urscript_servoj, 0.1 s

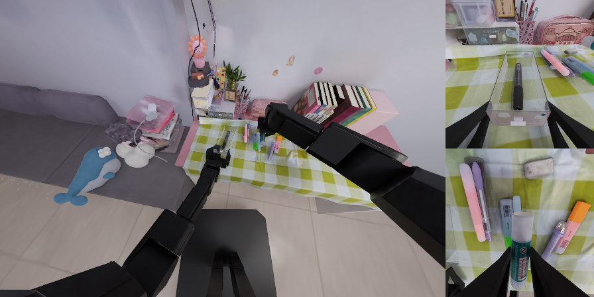R joints -45 24 62 -75 -58 -50 76, 605 -183 82, 7 1 -100, -15 -99 -2, 25. L joints -1 -1 -25 76 2 7 1, 543 31 35, 92 -30 -25, -31 -95 0, 71. Torso joints 40. Base. Camera 216 25 597, 51 0 -86, 1 -100 0
servoj([-0.7775, 0.4242, 1.0736, -1.3038, -1.0157, -0.8735, 1.3200]) # right
rq_move(192) # right
servoj([-0.0165, -0.0150, -0.4421, 1.3299, 0.0404, 0.1252, 0.0098]) # left
rq_move(73) # left
set_torso([0.040])
set_base([0.000, 0.000, 0.0000])

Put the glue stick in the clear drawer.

servoj([-0.7986, 0.3636, 1.1165, -1.3038, -1.0723, -0.9377, 1.2809]) # right
rq_move(255) # right
rq_move(102) # left
set_base([0.000, 0.000, 0.0001])
